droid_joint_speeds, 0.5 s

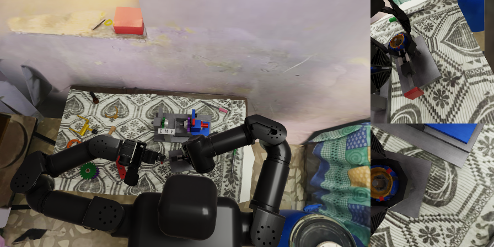R joints -100 -17 103 -129 124 -75 -29, 287 -18 88, 0 0 -100, -88 -47 0, 67. L joints -81 80 -83 -141 -28 -40 -48, 254 117 173, 12 -49 -86, 32 84 -43, 2. Camera 68 15 1243, 32 1 -95, 6 -100 1

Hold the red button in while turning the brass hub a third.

[0.00, 0.00, 0.00, 0.00, 0.00, 0.00, 0.00, 0.30, 0.22, 0.15, -0.16, 0.05, -0.55, -0.03, 0.40, 1.00]
